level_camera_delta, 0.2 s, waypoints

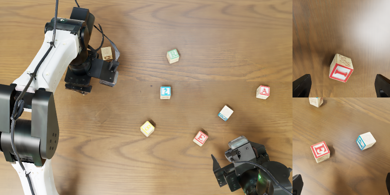R 222 813 143, -25 59 77, 89 -17 42, 89. L -169 838 348, -1 100 -5, -15 -5 -99, 69. Camera 914, 0 94 34, 100 0 0

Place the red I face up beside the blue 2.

R500500500 L488486503504521499501
